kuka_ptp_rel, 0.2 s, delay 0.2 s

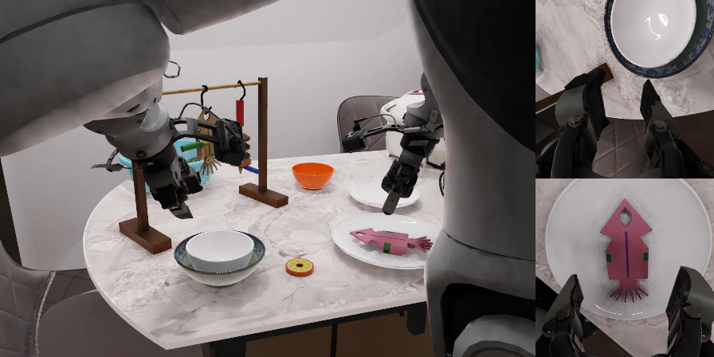R joints -71 -43 35 -137 -66 41 86, 232 -120 99, 27 13 -96, 46 -89 1, 86. L joints 73 -21 -61 -113 114 -47 14, 369 240 150, 29 -50 -81, -74 41 -53, 30. Camera -193 560 407, 71 -63 -32, -66 -75 0

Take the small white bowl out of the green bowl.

R: PTP_REL {A1 2.36, A2 1.02, A3 -2.32, A4 0.05, A5 1.54, A6 1.62, A7 -1.03}
R: GRIP(85.0)
L: PTP_REL {A1 -6.04, A2 0.65, A3 6.82, A4 -0.04, A5 8.99, A6 1.02, A7 6.52}
L: GRIP(29.3)
